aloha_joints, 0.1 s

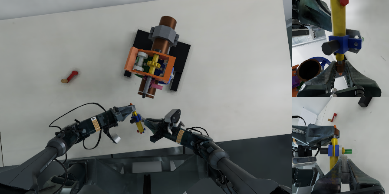R joints 39 105 -18 -34 -55 69, 208 -15 87, 34 82 -45, 29 -55 -78, 12. L joints -18 108 -27 59 -60 86, 266 50 100, 32 -87 -38, 2 40 -91, 21. Camera 296 -17 696, 2 1 -100, -5 -100 -1
[-0.312, 1.886, -0.465, 1.025, -1.055, 1.502, 0.21, 0.679, 1.833, -0.320, -0.602, -0.957, 1.213, 0.12]

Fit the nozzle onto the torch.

[-0.331, 1.882, -0.442, 0.998, -1.061, 1.523, 0.17, 0.679, 1.833, -0.319, -0.602, -0.957, 1.213, 0.00]
